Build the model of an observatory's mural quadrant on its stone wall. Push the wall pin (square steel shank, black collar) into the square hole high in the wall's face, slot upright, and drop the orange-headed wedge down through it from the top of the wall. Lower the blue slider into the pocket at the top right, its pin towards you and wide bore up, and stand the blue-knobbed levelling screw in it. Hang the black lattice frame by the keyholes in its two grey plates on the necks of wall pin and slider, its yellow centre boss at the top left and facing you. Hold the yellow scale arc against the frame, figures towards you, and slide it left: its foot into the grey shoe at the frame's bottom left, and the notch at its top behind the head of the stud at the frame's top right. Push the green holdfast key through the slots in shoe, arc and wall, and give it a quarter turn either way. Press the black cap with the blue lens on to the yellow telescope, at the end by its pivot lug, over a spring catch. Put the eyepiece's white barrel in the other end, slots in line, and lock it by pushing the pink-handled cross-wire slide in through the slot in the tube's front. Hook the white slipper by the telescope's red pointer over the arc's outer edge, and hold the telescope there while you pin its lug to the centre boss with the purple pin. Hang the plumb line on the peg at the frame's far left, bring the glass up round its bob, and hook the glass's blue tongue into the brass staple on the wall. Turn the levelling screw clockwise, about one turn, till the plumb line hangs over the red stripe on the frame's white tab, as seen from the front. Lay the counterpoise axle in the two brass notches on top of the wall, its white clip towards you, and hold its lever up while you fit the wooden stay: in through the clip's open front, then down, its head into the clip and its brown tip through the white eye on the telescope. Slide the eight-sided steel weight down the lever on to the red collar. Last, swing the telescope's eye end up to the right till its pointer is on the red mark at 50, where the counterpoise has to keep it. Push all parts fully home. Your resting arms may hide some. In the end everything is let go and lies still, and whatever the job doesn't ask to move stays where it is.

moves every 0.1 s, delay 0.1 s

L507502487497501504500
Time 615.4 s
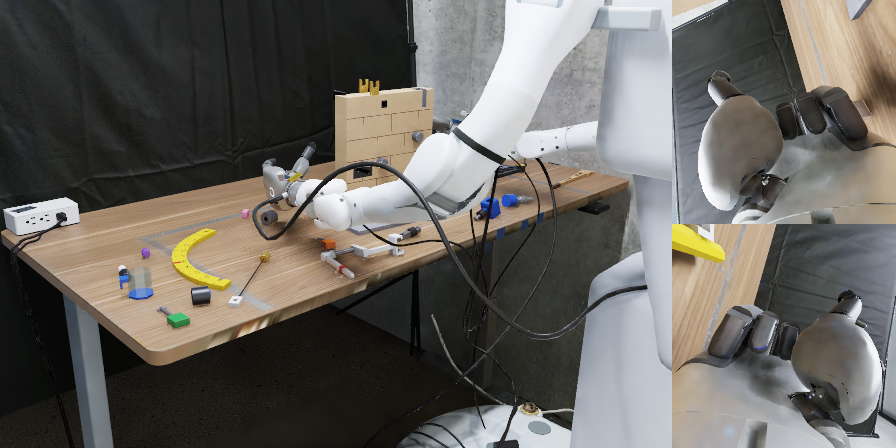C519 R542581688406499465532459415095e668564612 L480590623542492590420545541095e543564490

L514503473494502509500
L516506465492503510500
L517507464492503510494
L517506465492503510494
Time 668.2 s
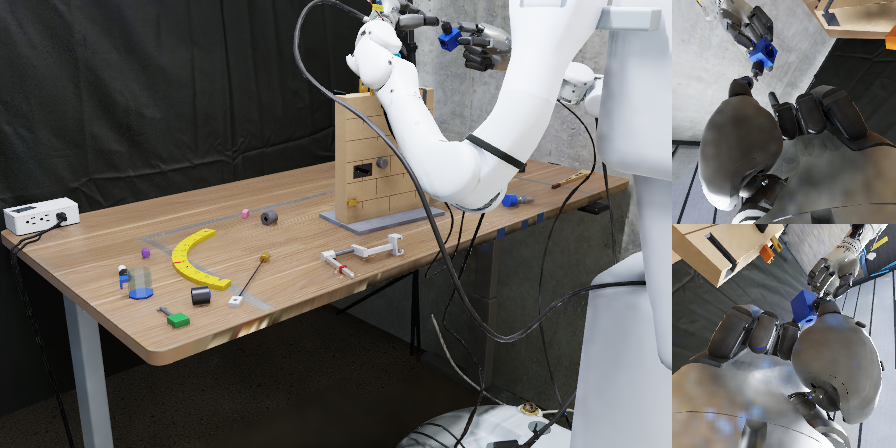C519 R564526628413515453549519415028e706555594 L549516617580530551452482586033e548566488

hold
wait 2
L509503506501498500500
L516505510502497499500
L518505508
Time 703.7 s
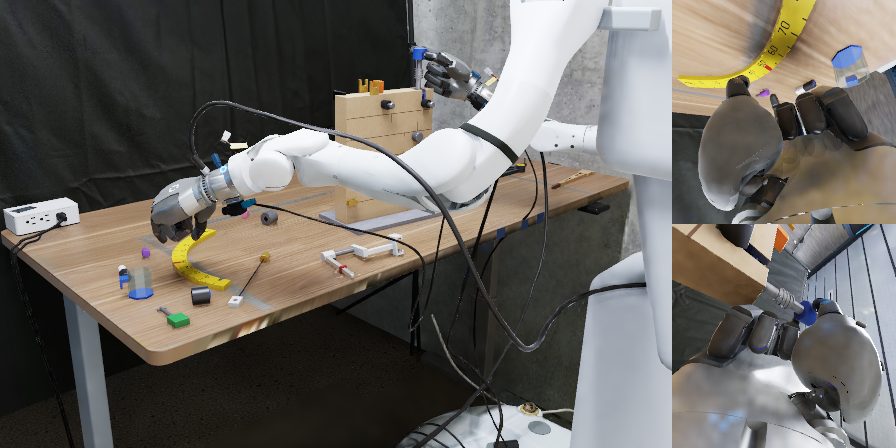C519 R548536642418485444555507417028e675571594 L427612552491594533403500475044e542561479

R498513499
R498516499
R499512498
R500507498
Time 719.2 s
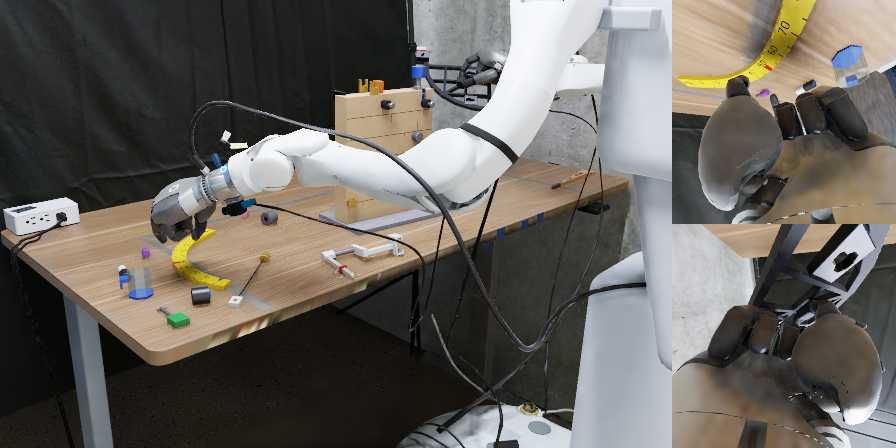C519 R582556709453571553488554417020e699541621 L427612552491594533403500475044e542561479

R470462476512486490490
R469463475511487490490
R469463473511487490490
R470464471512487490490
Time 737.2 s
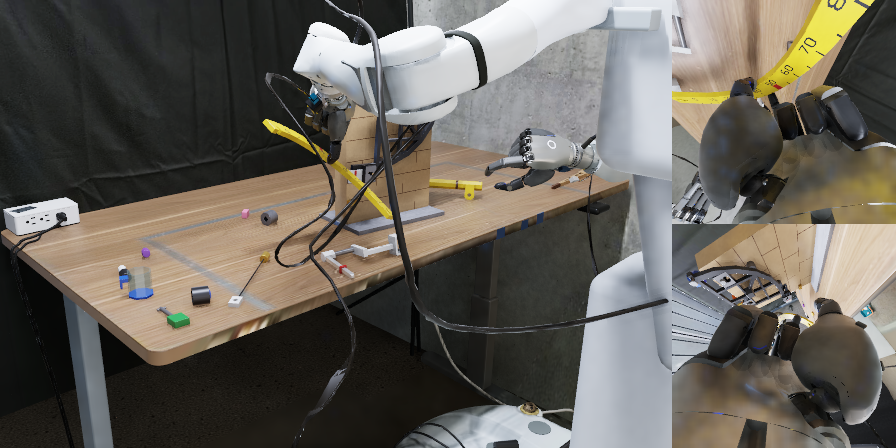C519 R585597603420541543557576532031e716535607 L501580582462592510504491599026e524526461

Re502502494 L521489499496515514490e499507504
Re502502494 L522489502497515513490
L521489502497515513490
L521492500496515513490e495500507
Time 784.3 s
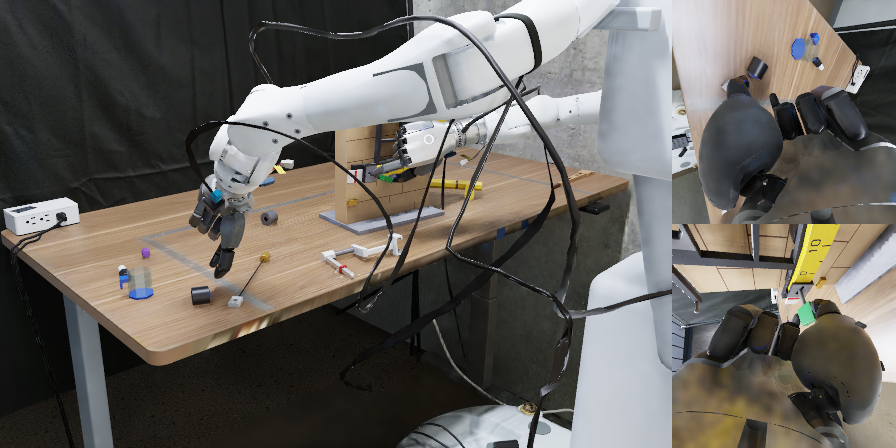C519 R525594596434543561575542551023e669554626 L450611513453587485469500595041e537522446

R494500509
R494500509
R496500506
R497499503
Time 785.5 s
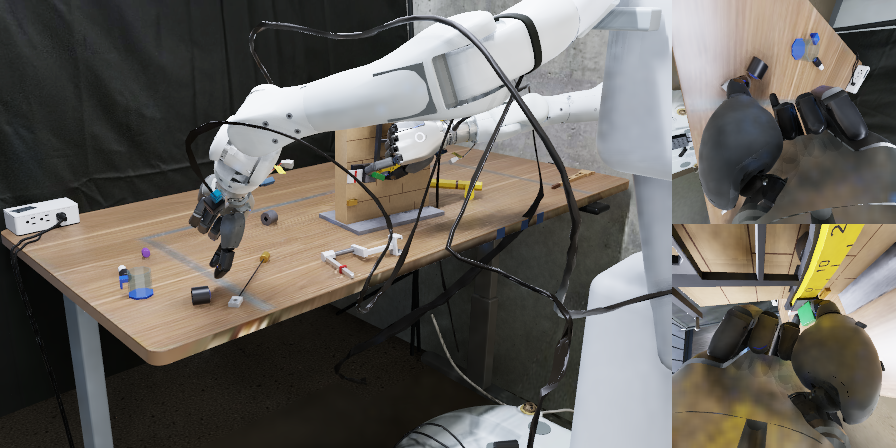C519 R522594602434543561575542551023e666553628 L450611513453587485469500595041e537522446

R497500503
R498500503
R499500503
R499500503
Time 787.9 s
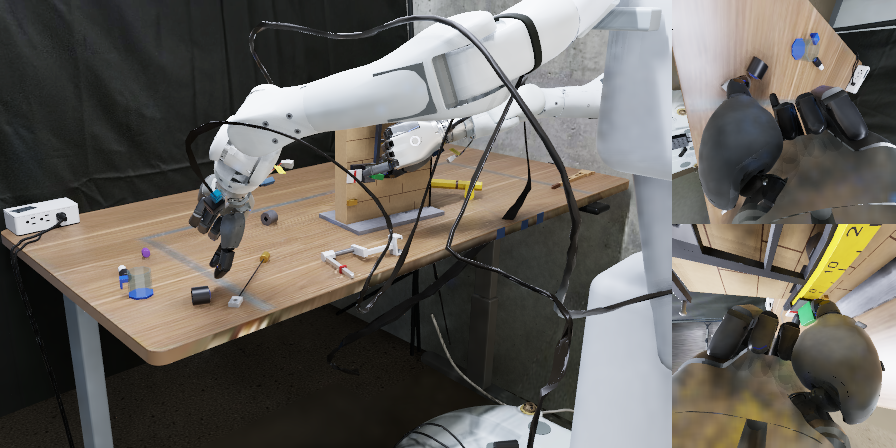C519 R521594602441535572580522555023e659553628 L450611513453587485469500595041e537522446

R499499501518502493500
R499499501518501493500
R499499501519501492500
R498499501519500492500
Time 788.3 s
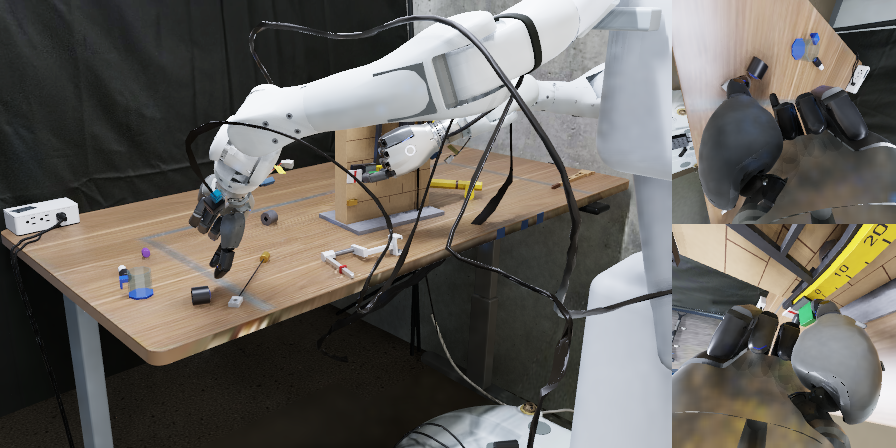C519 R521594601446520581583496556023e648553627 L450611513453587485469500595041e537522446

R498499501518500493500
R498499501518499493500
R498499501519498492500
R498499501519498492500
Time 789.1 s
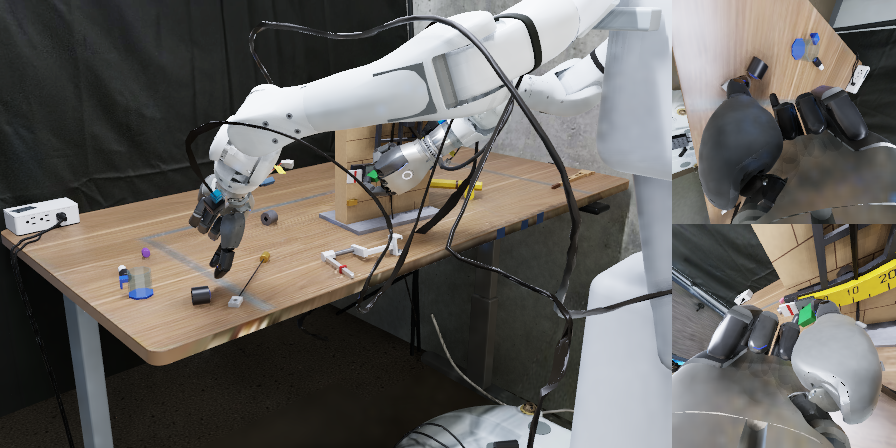C519 R521593601441494581573453550023e628551622 L450611513453587485469500595041e537522446

R498500501518495492500
R499500501517494491500
R499500501516494491500
R498500501516494491500e477484498
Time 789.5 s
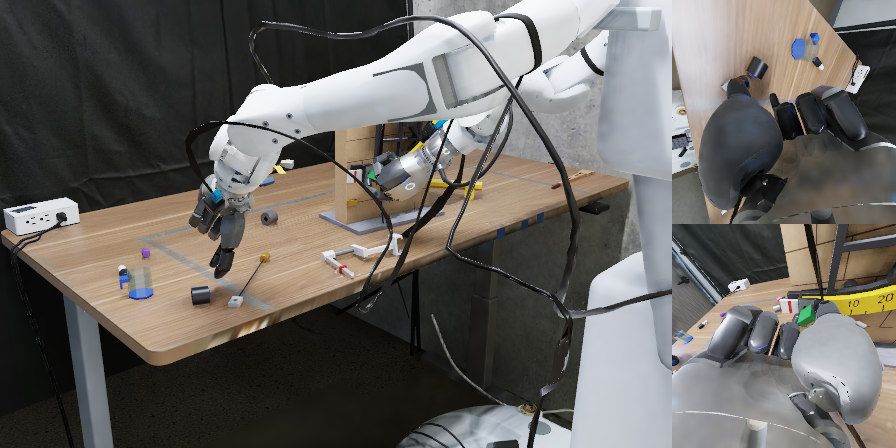C519 R521594601433483573562434542023e620548619 L450611513453587485469500595041e537522446

R499500501516493491500e476480499
R498499501516492490500
R498500501516492490500
R499500501515491490500e472467502
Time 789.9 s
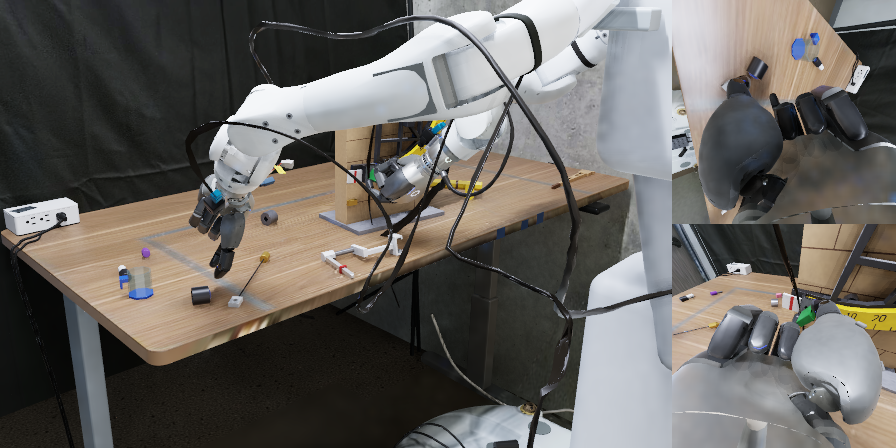C519 R520594601424479561548418532023e611541617 L450611513453587485469500595041e537522446

R499499501515491490500e470460502
R498499502515490489500
R498499502515490489500
R498499501514490489500
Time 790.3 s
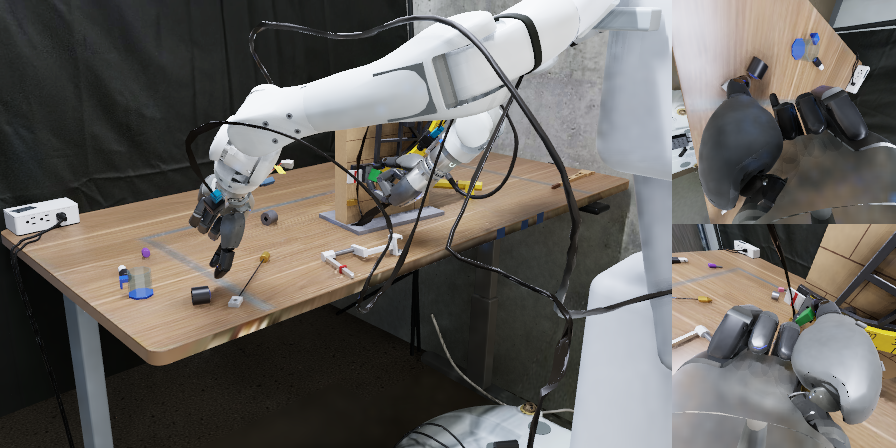C519 R520594600414482547531407520023e601527616 L450611513453587485469500595041e537522446

R498499502513490488500e474456488
R498498502508494493500e484471492
R498498502503498499500
R499499501
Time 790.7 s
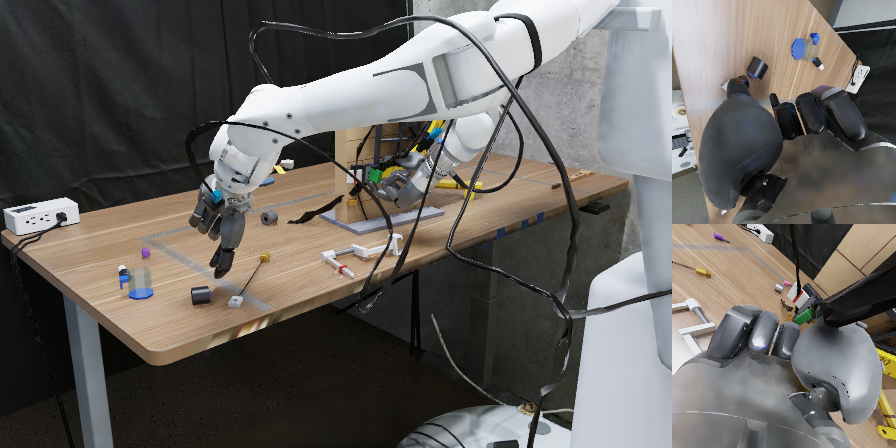C519 R520594600408487537519403512023e594517614 L450611513453587485469500595041e537522446

R499499501
R499499501
R499499501
R499499501
R499499501
R499499501
R499499501
R499499501
R499499501
R499499501
R499499501501499500525
R499499501501499500525
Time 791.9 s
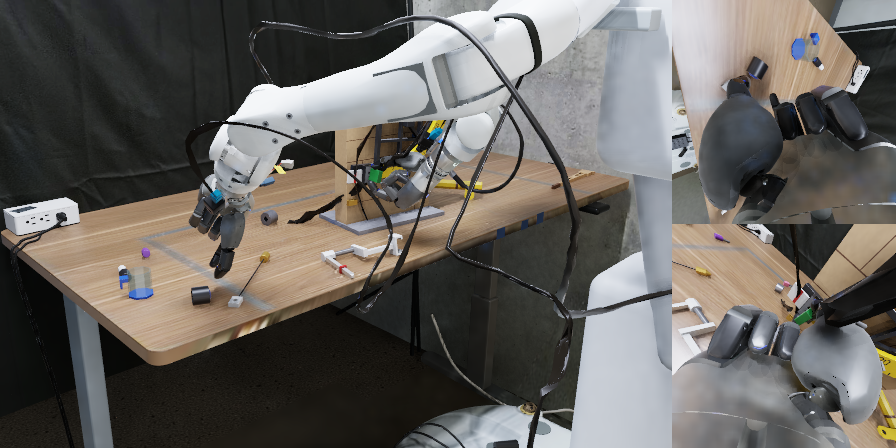C519 R520594600408486537519403512030e594517614 L450611513453587485469500595041e537522446

R500499501501500500512
hold
hold
hold
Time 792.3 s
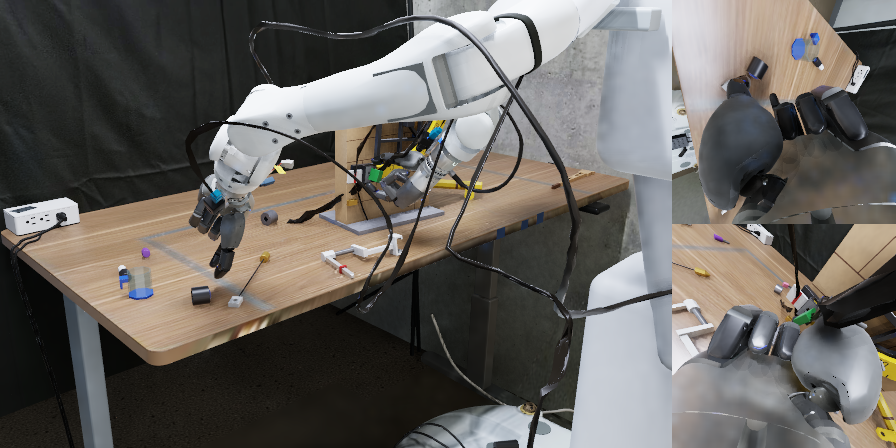C519 R520594601408486537519402511042e594517614 L450611513453587485469500595041e537522446

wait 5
R513501496
R525502491
R533505492495502501500e503495509
R533505497492504504500e497474509
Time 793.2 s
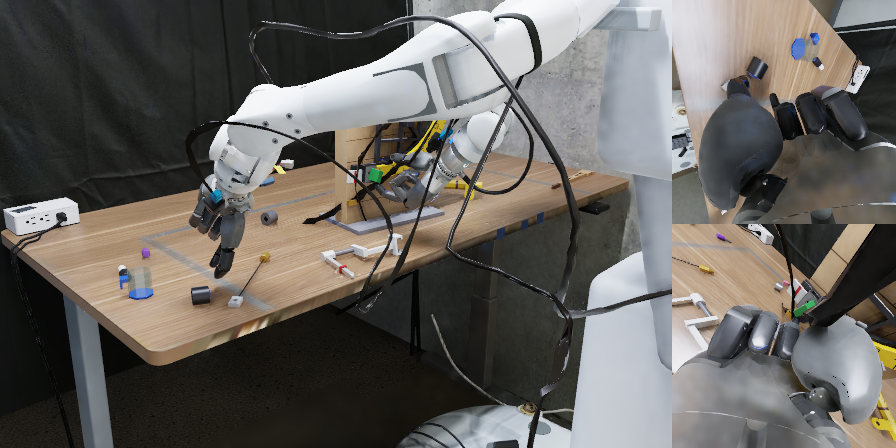C519 R529595597409487539520403514042e596517616 L450611513453587485469500595041e537522446

R525499510490507506500
R518497518488508508500
R516498520485510508500e517486530
R517500517484510507500e517484528
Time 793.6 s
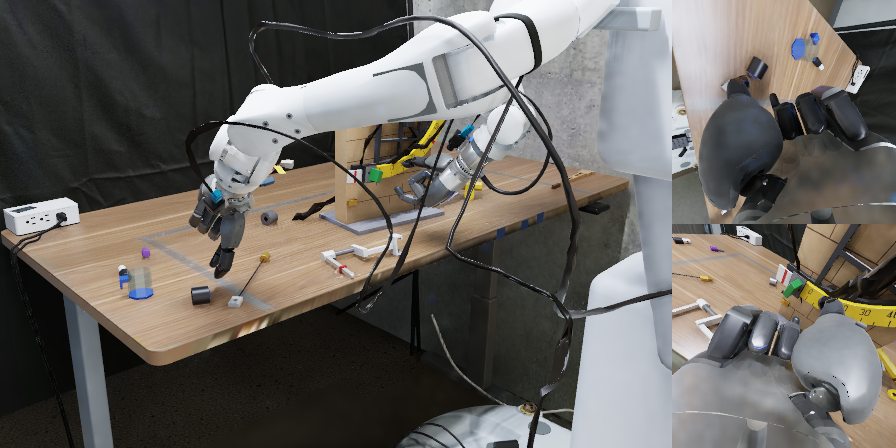C519 R538596602416486552532409528042e600512624 L450611513453587485469500595041e537522446

R515499518485509508500
R517501519485510508500
R520503517484510507500
R520504516484509508500e534498528
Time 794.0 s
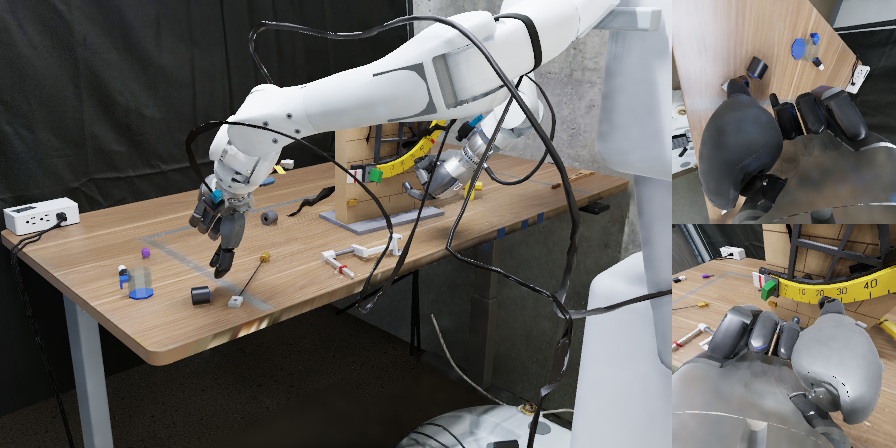C519 R544595609425488565547422541042e611510636 L450611513453587485469500595041e537522446

R520504517484509508500e537498526
R521503519485509508500
R520503520485510509500
R521504518485510509500
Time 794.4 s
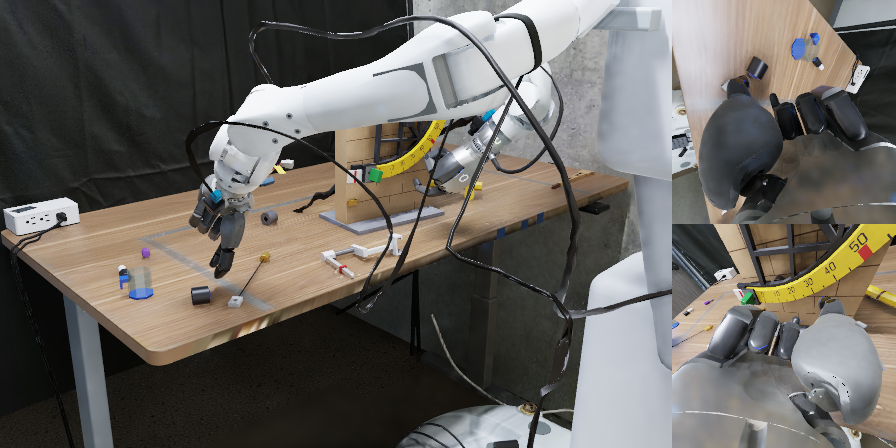C519 R550595616436494576563439548042e627510645 L450611513453587485469500595041e537522446

R522505517485510509500
R521505517485509509500
R521506518485509509500
R520506518485510509500
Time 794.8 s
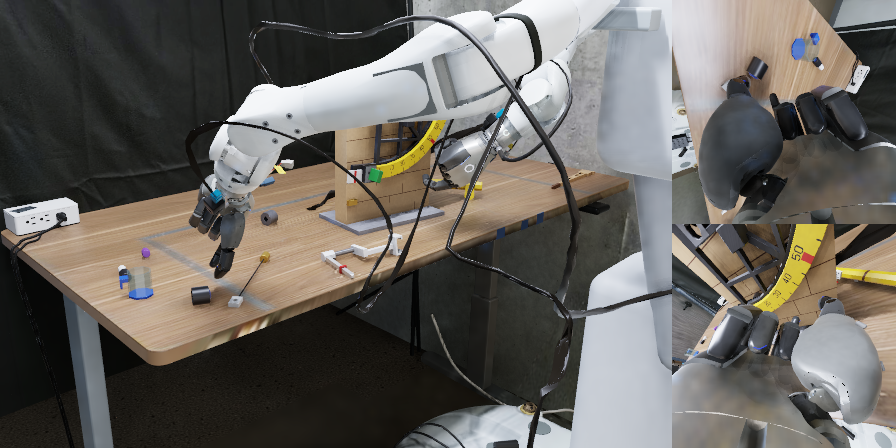C519 R558596624446502584577460550042e646512650 L450611513453587485469500595041e537522446

R520505518485511509500
R518505517486510509500e551508496
R517505517486510510500e549508493
R517505517486511510500
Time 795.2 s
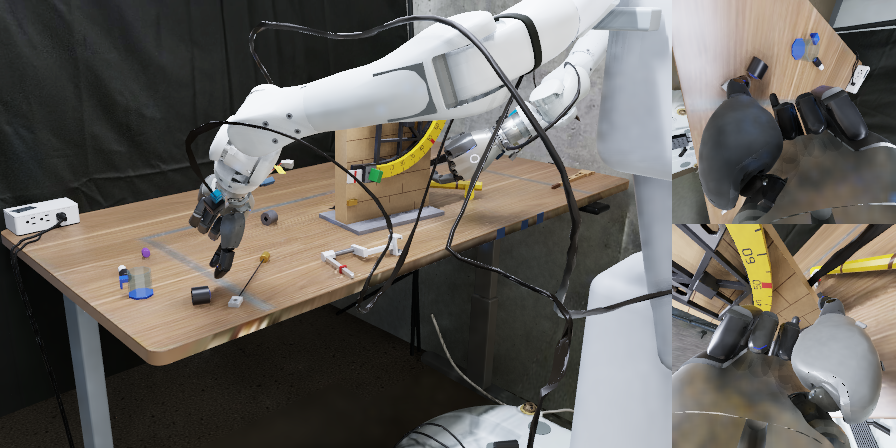C519 R564598631458513590588482544042e665513650 L450611513453587485469500595041e537522446

R515504518486511510500
R514505517486510509500
R512504517486510509500
R511504517486511509500
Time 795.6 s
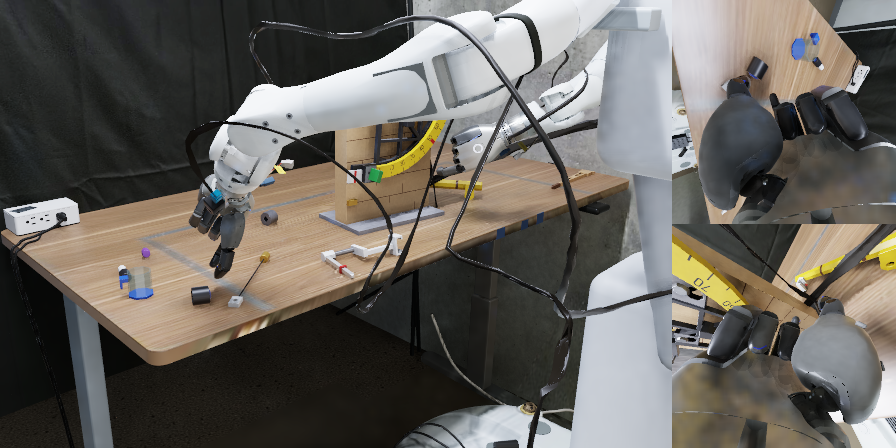C519 R569599637469526591595502532042e678515647 L450611513453587485469500595041e537522446

R509503516486511509500
R507502516486511510500
R506501515487511510500
R506502515487511509500
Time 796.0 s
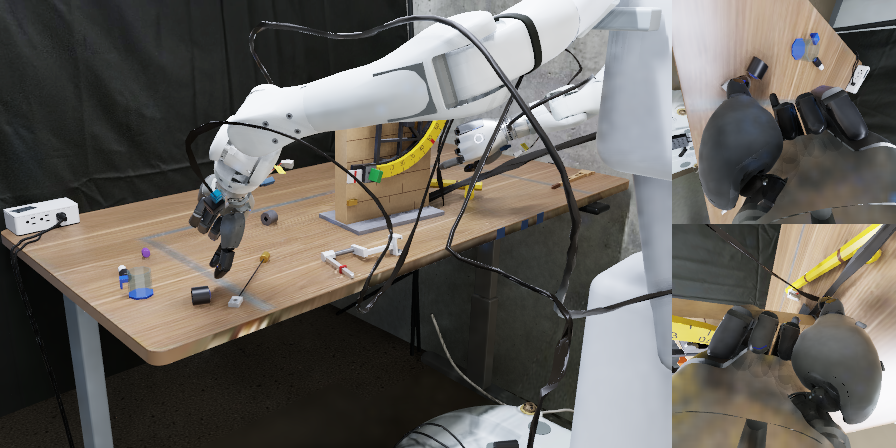C519 R573600644481543588597522511042e684516644 L450611513453587485469500595041e537522446

R504502514486510509500
R503501515486511509500
R501500514487511509500
R500499513487511509500
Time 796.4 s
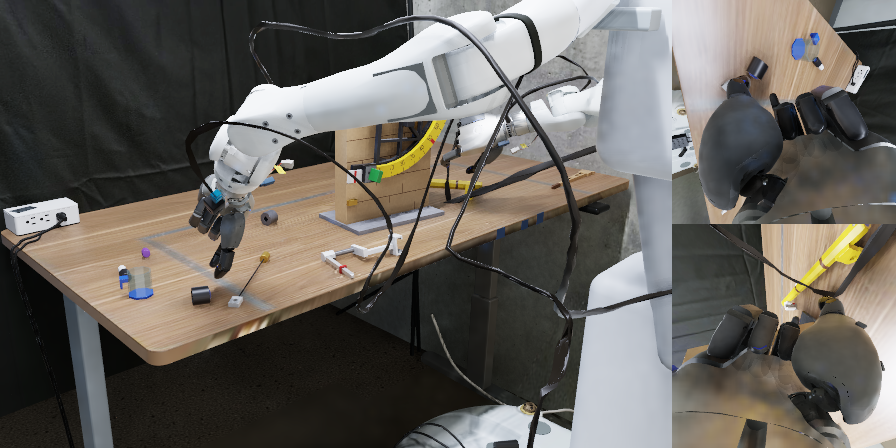C519 R574601650488558580594533490042e686517643 L450611513453587485469500595041e537522446

R499499513487511509500
R499499513487511509500e496499502
R497498511487511509500e495499502
R495497510487510509500
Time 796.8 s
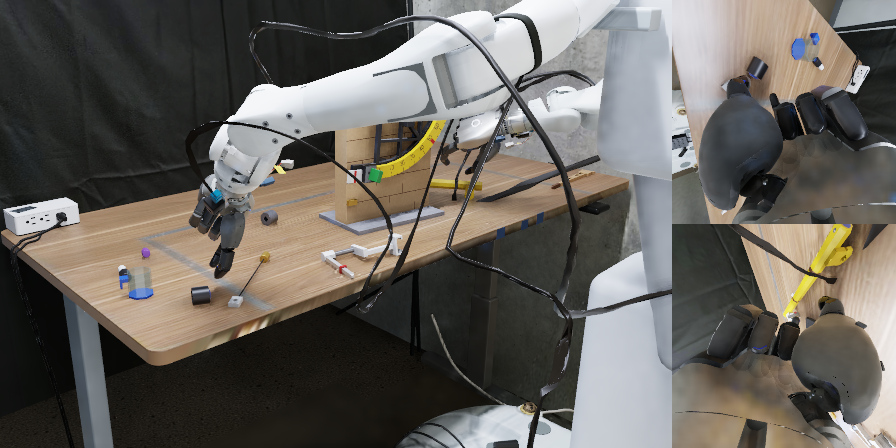C519 R575603655494573568586539467042e685517643 L450611513453587485469500595041e537522446

R493496510487510510500
R494497511487511509500
R495497512488512509500
R494496511488512509500
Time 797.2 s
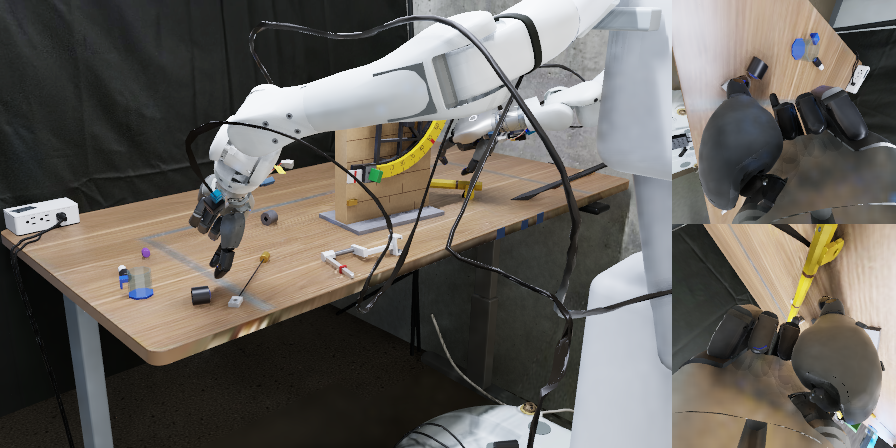C519 R574604659495584554574539445042e685519643 L450611513453587485469500595041e537522446

R493496510488512509500
R491495510488512509500
R491496510488512509500
R491496510488512509500
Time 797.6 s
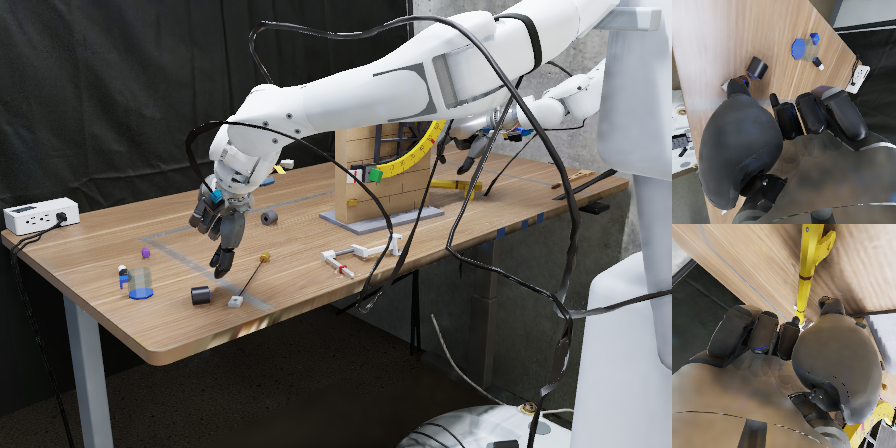C519 R573605662494592539560535428042e684520643 L450611513453587485469500595041e537522446

R491496510488513508500
R491495511488513508500
R490495511489513509500
R491495512489513509500
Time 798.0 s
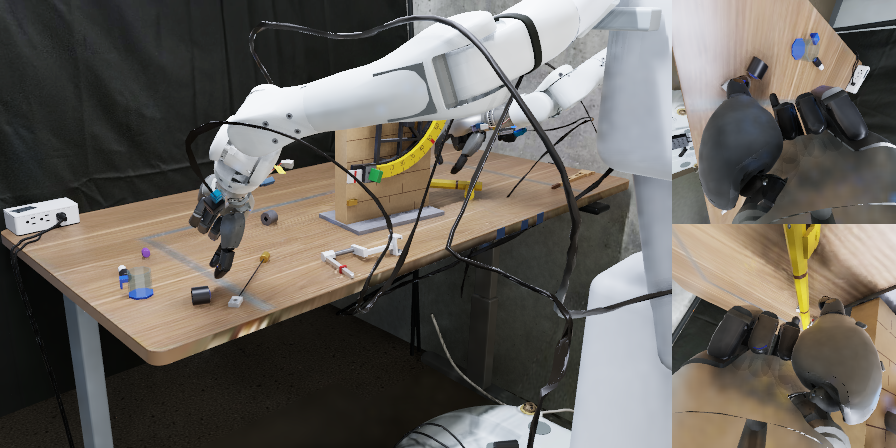C519 R570605665491597523542524412042e682523643 L450611513453587485469500595041e537522446

R491496512489514508500
R491496513489514508500
R491496512489514508500
R493497513490514507500
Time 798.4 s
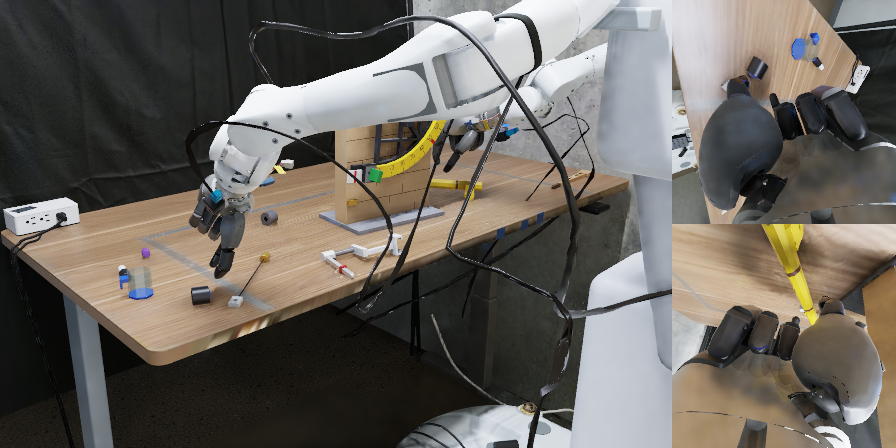C519 R568606668484598507521510403042e680526642 L450611513453587485469500595041e537522446

R495496509495509505500
R496496509496508504500
R496499508493510505500
R495498509494509505500
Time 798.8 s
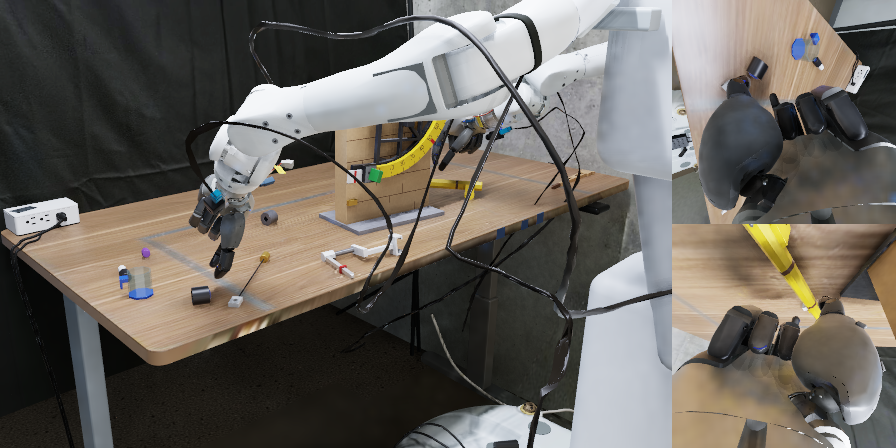C519 R566606670478598499507500400042e678529642 L450611513453587485469500595041e537522446

R495497510494509505500
R495498509492511505500
R496497509493510505500
R497496508498505503500
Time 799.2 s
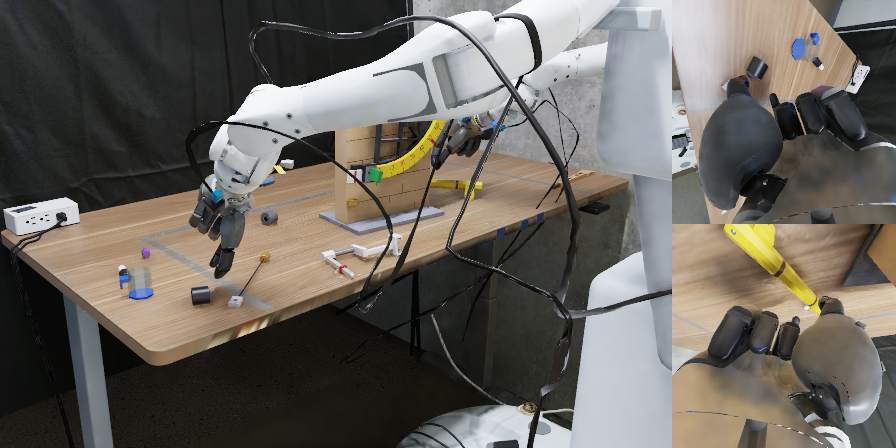C519 R565606673471595491494489401042e677531641 L450611513453587485469500595041e537522446

R499497506
R500498503
R500498503
R500497503
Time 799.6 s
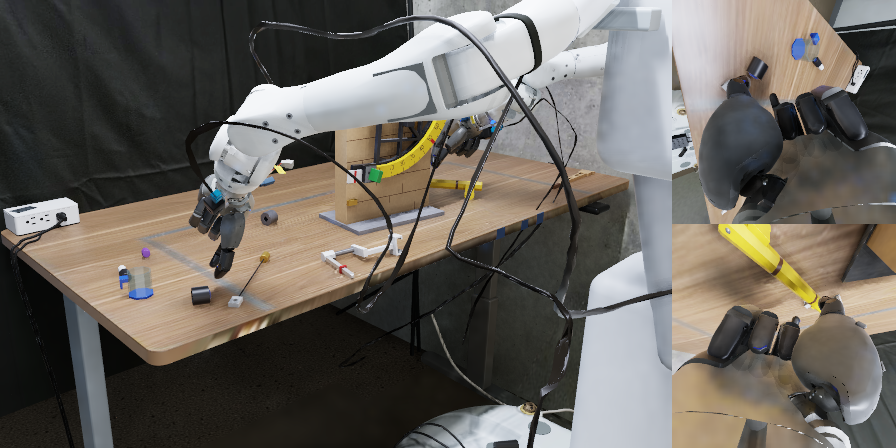C519 R565606673471595491494489401042e677532641 L450611513453587485469500595041e537522446

R500498503
hold
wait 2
R499510500 L495509498
R497520499 L491518496
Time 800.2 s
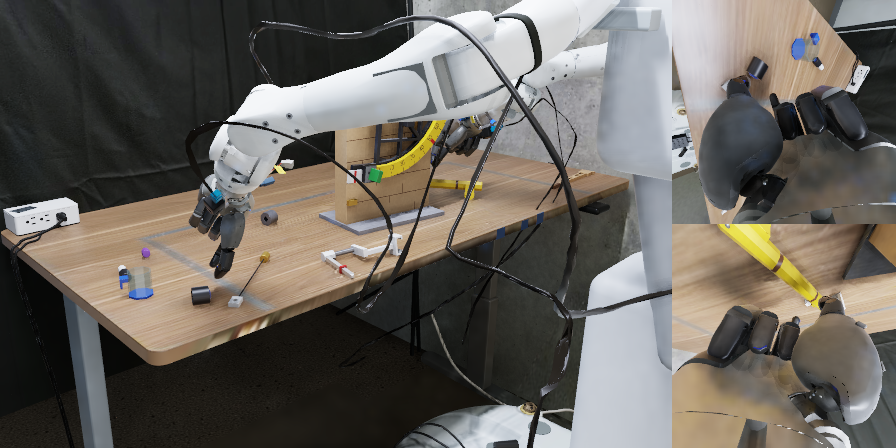C519 R564607675470595493493490401042e676533640 L449613513453587486469499595041e536522447

R499519496 L493515496
R500517495 L494511497499500501500
R498516498 L493511498e498511507
R499513496 L496509498e499511505
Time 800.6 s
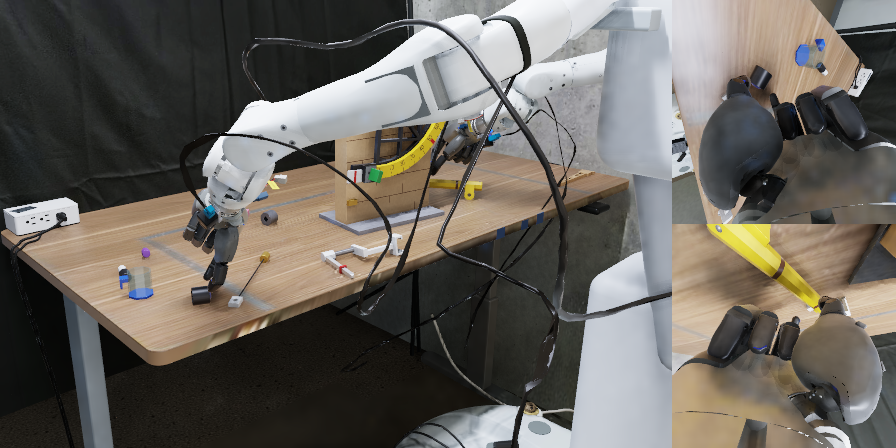C519 R563612674470595493493491401042e675535640 L446618511452586484470501595041e534524449

R499512495 L496507501
R498512497 L494506501
R499511496 L495507499
R500510496 L496505500
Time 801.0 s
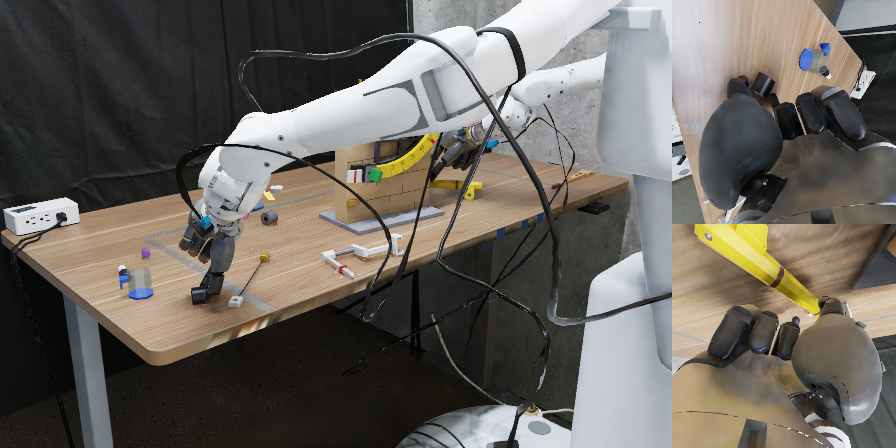C519 R563616674470595493493490401042e674537639 L445621511453587485469500595041e533527451

R499509496 L496505500
R499510496 L495506499
R499509496e499508495 L496504499e499508505
R499506496e500507496 L497501500e501507503
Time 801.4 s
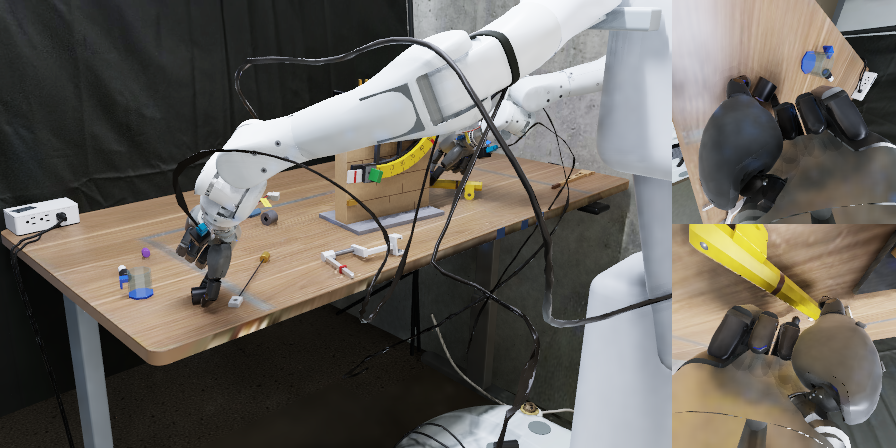C519 R562619674470595493493491401042e673538638 L444623510452586484470501595041e532528452

R500504496 L499499502
R498502498500499499479 L499499502500500500486
R496502499500499499479 L502501502500500500486
R496501499499499500472 L502501502500500500467
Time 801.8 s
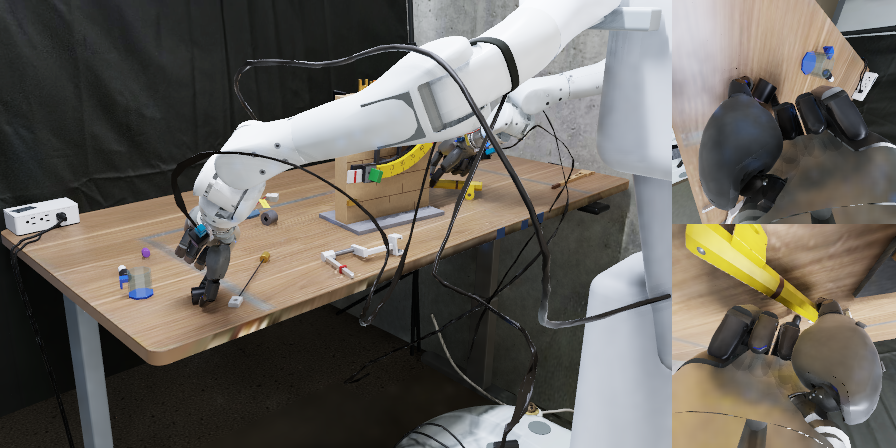C519 R562619674471595493494491401022e673539638 L444623511452587484470500595029e533529453

R498501499499500500480 L501501501500500500472
R499501498499500500484 L500501500500500500477
R500501498499500499484 L500501500500500500477
R500501498500500499484 L500501500500500500477
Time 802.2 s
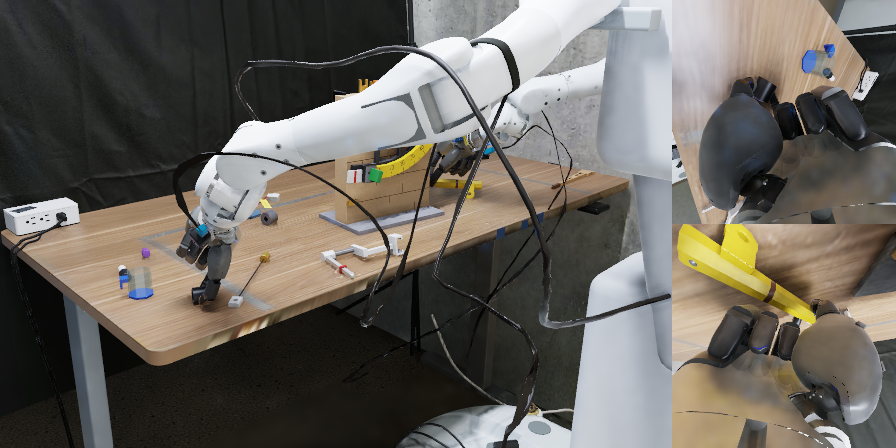C519 R561619674471595493494490401020e672540638 L444623511452587485470500595026e533530453

R500501498 L501501499
R500501498
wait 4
R500488499 L501486500
R500475500 L501472500
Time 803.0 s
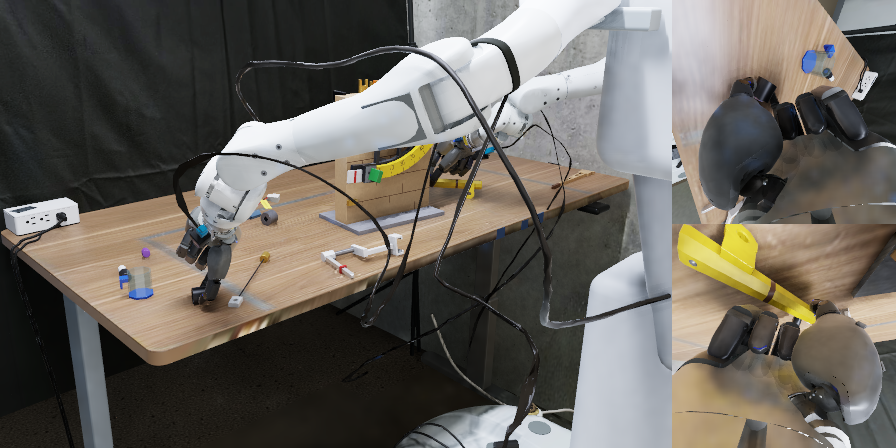C519 R562619672472596492494490401020e672539638 L445623511453587484469501595026e534529452

R497465504500501502490 L508466510501502502490
R494459507500502503490 L517468517502504502490
R492461504497503504490 L526478521503506501490
R489462504496504506490 L526485521503506502490
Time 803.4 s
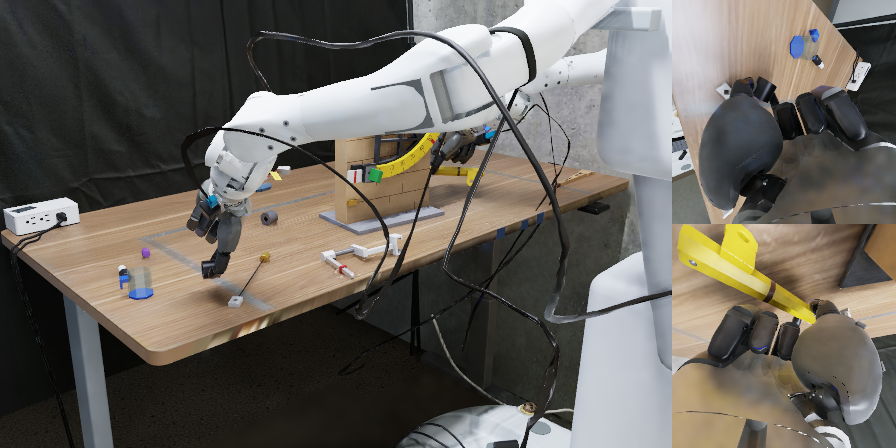C519 R561607671471595488492485402020e673536640 L451611516451586489474498597026e537526447

R488462504496505506490 L527487522503505502490
R492473505498504504490 L518491515502503501490
R491472502496504505490 L517490516503504501490
R492469499493505506490 L521488520503505502490
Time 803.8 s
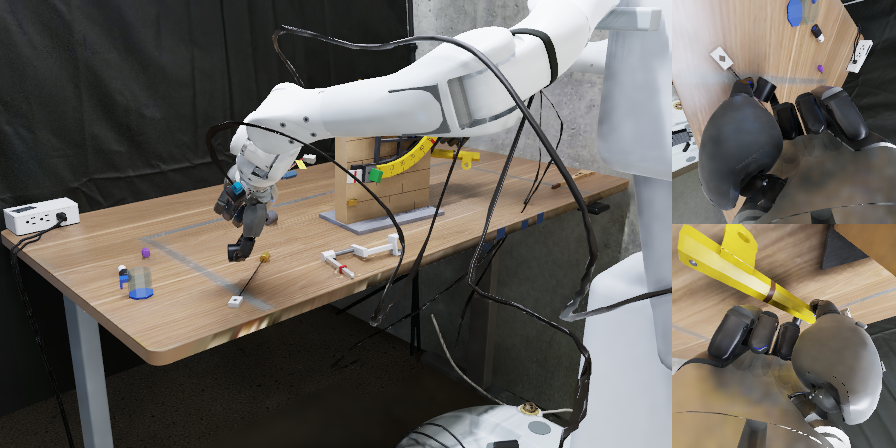C519 R558597670465592483487477404020e672535640 L459607523449586494480494598026e542526443

R490461500493506508490 L526486524503506502490
R493471504497504506490 L517490517502503501490
R495472503497503507490 L517490517502503501490e509508497
R498469498494503508490 L521487521503505502490e510509497
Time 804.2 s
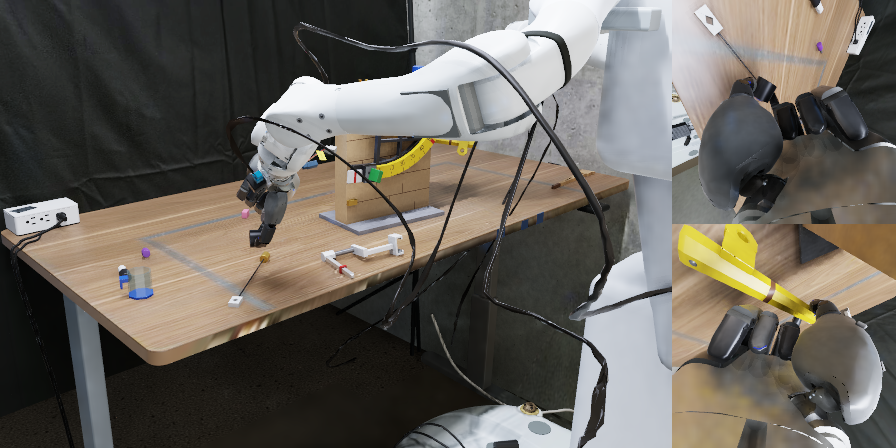C519 R555587668456587476485467407020e673533641 L468604530448585499486492599026e546528441

R498463500494504509490e511483505 L525484527505506502490
R499472504497503506490e508483506 L515488518503504502490
R501472504498502506490 L516490517502503501490
R503469499495501509490 L520488521503504502490
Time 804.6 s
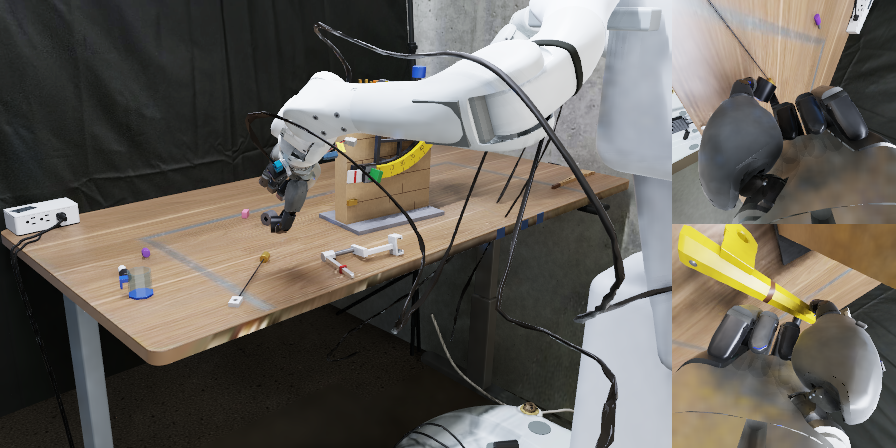C519 R555574666446578470486456411020e678528642 L478599539446584507493487599026e549530440

R505464499495501510490 L525485527504506502490
R505476501497501507490 L517491517503504501490
R505477500497500507490 L517491518503504501490
R506473497495500509490 L522490522503505501490
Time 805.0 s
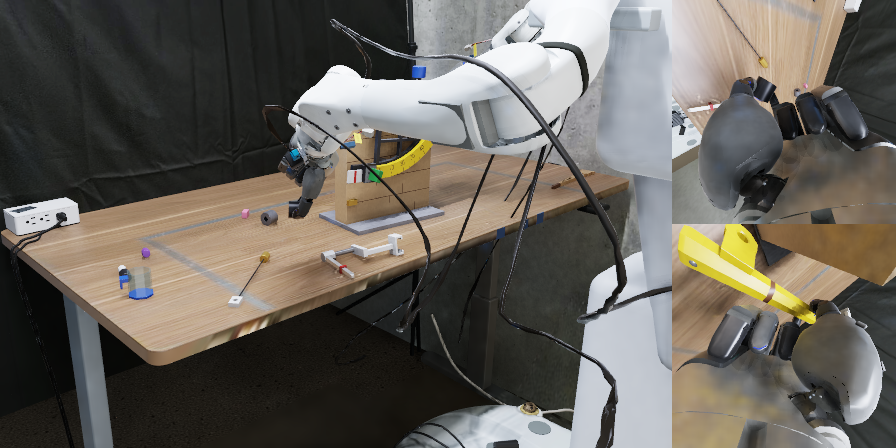C519 R557564664437569465491449415020e686522641 L485595547445582514500483598026e550531439

R508467498495500510490 L526488527504506502490
R506478500497500507490 L517491518503504501490
R505479500497500506490e515496491 L518492518503504501490
R505473497495499508490e516497489 L521489522503505502490
